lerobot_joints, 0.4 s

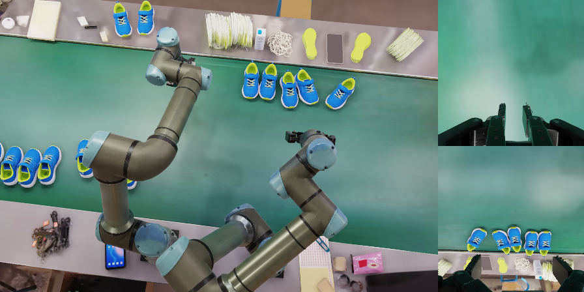R joints 45 -128 109 -96 -71 -41, 371 -270 437, 50 -2 -86, -1 100 -3, 88. L joints 80 -65 83 -107 -92 -88, 654 228 155, -4 -3 -100, -98 19 3, 24. Camera -132 -39 1714, 32 4 -95, 12 -99 0
{"right_j1.pos": 45.0, "right_j2.pos": -127.9, "right_j3.pos": 109.4, "right_j4.pos": -95.6, "right_j5.pos": -70.7, "right_j6.pos": -40.8, "right_grip.pos": 100, "left_j1.pos": 80.2, "left_j2.pos": -65.0, "left_j3.pos": 83.4, "left_j4.pos": -107.3, "left_j5.pos": -92.0, "left_j6.pos": -88.4, "left_grip.pos": 27}

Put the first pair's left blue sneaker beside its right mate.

{"right_j1.pos": 45.0, "right_j2.pos": -127.9, "right_j3.pos": 109.4, "right_j4.pos": -95.6, "right_j5.pos": -70.7, "right_j6.pos": -40.8, "right_grip.pos": 100, "left_j1.pos": 72.0, "left_j2.pos": -50.0, "left_j3.pos": 62.7, "left_j4.pos": -101.6, "left_j5.pos": -90.3, "left_j6.pos": -62.1, "left_grip.pos": 28}
